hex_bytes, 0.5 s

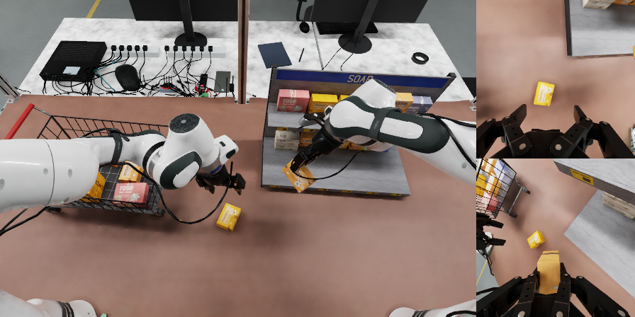R 198 776 461, -48 86 -14, 69 48 54, 34. L -35 814 388, 25 97 -3, 95 -25 -17, 89. Camera 1011, 0 84 54, 100 0 0

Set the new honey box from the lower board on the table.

63EA617C46FB755603FFE826754AEEA0A68797D000
